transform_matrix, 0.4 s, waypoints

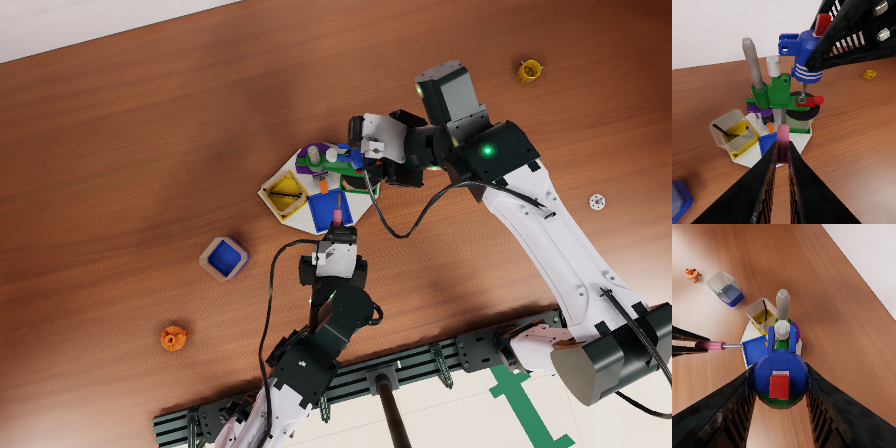R 383 -60 187, 23 65 -73, 94 -33 0, 44. L 285 13 152, 81 -30 -50, -33 -94 2, 12. Camera 263 22 888, 4 -1 -100, -26 -97 0
right matrix: 0.240 0.944 0.227 0.383 0.684 -0.330 0.650 -0.060 0.689 0.000 -0.725 0.187; gripper: 0.044
left matrix: 0.475 -0.333 0.815 0.285 -0.152 -0.943 -0.297 0.013 0.867 0.017 -0.498 0.152; gripper: 0.012

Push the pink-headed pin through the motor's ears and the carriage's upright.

right matrix: 0.262 0.944 0.202 0.386 0.686 -0.329 0.648 -0.063 0.679 -0.031 -0.734 0.160; gripper: 0.033
left matrix: 0.474 -0.334 0.815 0.285 -0.151 -0.942 -0.298 0.013 0.868 0.018 -0.497 0.151; gripper: 0.000
